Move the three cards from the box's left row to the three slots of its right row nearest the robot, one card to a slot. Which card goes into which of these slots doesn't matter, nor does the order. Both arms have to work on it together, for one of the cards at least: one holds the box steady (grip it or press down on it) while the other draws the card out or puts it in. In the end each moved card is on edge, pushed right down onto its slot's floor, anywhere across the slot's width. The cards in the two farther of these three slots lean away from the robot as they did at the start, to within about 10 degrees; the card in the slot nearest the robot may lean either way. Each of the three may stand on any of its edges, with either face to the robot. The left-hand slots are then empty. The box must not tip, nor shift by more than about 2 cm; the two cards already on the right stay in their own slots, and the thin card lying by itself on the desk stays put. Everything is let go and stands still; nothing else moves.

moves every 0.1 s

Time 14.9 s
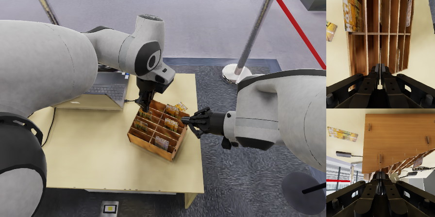C557 R515651336422549538456500410001e548529238 L479653348489597477457474413002e443544260

R500505500 L500479500
R500505500 L500464500503500498497
R500505500 L501458500504500498497
R500505500 L501466500503500498497
R500505500 L500476499502500499497
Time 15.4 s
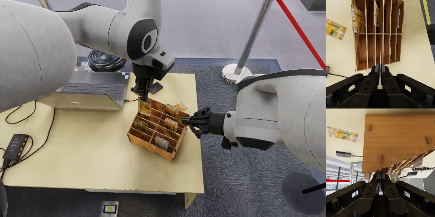C557 R515651336422549538456500410001e548529238 L479635348491598482457480412002e441538253

R500505500 L501493501
R500505500
R500505500
R500505500
R500505500
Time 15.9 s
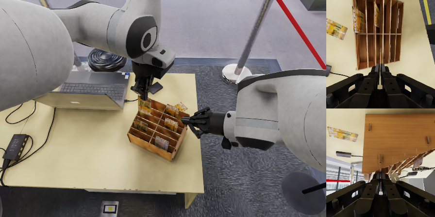C557 R515651336422549538456500410001e548529238 L479634348492598483457481412002e441537252

R500505500
R500505500
R500505500
R500505500 L506498492
R501505500 L512495484
R500505500 L519495474
R500505500 L521496472
R500505500 L521499472
